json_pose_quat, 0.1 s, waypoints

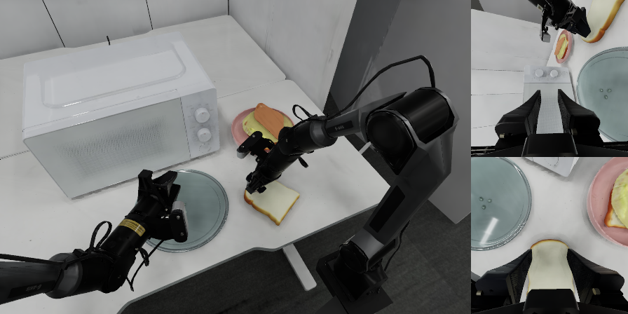R 294 -227 59, 30 18 -93, 47 -88 -2, 65. L 281 -5 190, 71 -68 -21, -24 5 -97, 30. Camera -112 21 727, 58 -26 -77, -40 -92 0
{"right": {"position": [0.294, -0.227, 0.059], "rotation": [0.054, -0.955, -0.234, -0.172], "gripper": 0.065}, "left": {"position": [0.281, -0.005, 0.190], "rotation": [0.209, -0.351, 0.694, -0.593], "gripper": 0.030}}

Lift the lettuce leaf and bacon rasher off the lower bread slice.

{"right": {"position": [0.299, -0.231, 0.066], "rotation": [0.068, -0.965, -0.160, -0.197], "gripper": 0.056}, "left": {"position": [0.280, -0.005, 0.190], "rotation": [0.207, -0.350, 0.694, -0.594]}}
